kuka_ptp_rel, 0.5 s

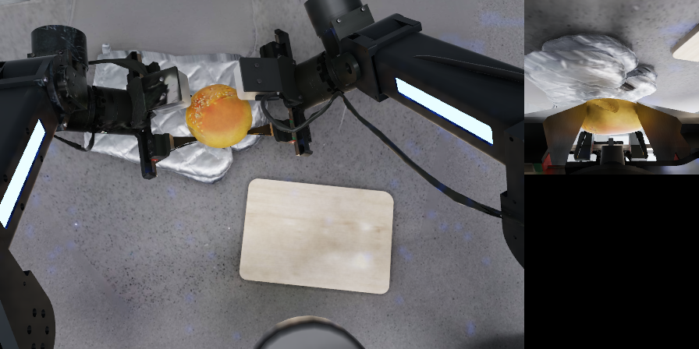R joints 13 136 92 -25 -46 -63, 448 -21 83, 5 75 -66, -100 9 2, 57. L joints -7 145 109 -50 49 86, 458 64 82, -7 -75 -65, 100 -8 -2, 57. Camera 240 16 723, 18 -5 -98, -25 -97 0

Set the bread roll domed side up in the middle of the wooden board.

R: PTP_REL {A1 -2.35, A2 -11.18, A3 -21.61, A4 8.04, A5 -0.76, A6 -2.95}
R: GRIP(55.9)
L: PTP_REL {A1 -6.05, A2 -12.43, A3 -25.12, A4 19.19, A5 -0.68, A6 -8.72}
L: GRIP(55.8)
